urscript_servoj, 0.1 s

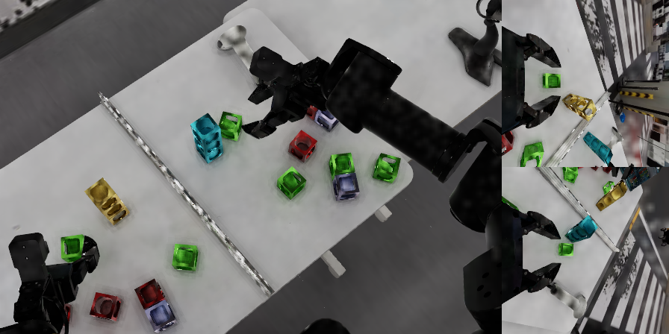R joints -31 -42 29 -73 -19 39 38, 568 -330 93, 47 37 -80, 61 -79 0, 64. L joints -23 22 -26 -85 16 47 -14, 583 133 87, 60 -38 -70, -53 -85 0, 74. Camera 153 16 1167, 28 -23 -93, -64 -77 0
servoj([-0.5344, -0.7286, 0.5112, -1.2770, -0.3274, 0.6777, 0.6600]) # right
rq_move(86) # right
servoj([-0.4029, 0.3756, -0.4452, -1.4905, 0.2866, 0.8186, -0.2461]) # left
rq_move(58) # left

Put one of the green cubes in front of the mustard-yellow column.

servoj([-0.5288, -0.6929, 0.4910, -1.2498, -0.3321, 0.6345, 0.6284]) # right
rq_move(103) # right
servoj([-0.4233, 0.3452, -0.4708, -1.3613, 0.2569, 0.7199, -0.2548]) # left
